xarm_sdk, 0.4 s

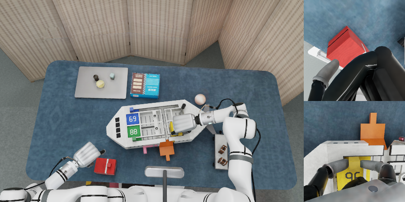R 329 -90 150, -18 5 -98, -15 98 8, 17, tips 3 100 118, -8 118 144, -14 80 85, -30 80 74, -46 82 67. L 196 311 124, -6 -30 -95, 71 -68 17, 53, tips 10 88 132, 27 135 147, 22 86 74, 40 82 70, 57 84 61. Camera -16 50 1337, 40 0 -92, 3 -100 1
right.set_servo_cartesian([328.8, -90.3, 150.0, 175.5, -10.0, -170.3])
right.set_gripper_position(145)
right.move_thumb(3.0, 99.6, 118.5)
right.move_index(-7.6, 117.8, 144.0)
right.move_middle(-13.5, 80.4, 85.3)
right.move_ring(-29.9, 80.4, 74.1)
right.move_little(-46.5, 82.0, 66.7)
left.set_servo_cartesian([196.3, 310.6, 124.2, 169.6, 14.7, 43.4])
left.set_gripper_position(474)
left.move_thumb(9.8, 88.2, 131.7)
left.move_index(26.9, 134.6, 147.2)
left.move_middle(21.6, 86.2, 73.6)
left.move_ring(40.3, 81.8, 69.6)
left.move_little(56.8, 83.6, 61.4)

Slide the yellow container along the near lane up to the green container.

right.set_servo_cartesian([320.8, -38.4, 150.7, 175.3, -10.0, -170.0])
right.set_gripper_position(0)
right.move_index(-7.6, 117.6, 143.9)
left.set_servo_cartesian([196.5, 310.8, 124.1, 169.6, 14.7, 43.4])
left.set_gripper_position(524)
left.move_index(26.9, 134.2, 147.2)
left.move_ring(40.4, 81.7, 69.7)
left.move_little(56.8, 83.6, 61.5)
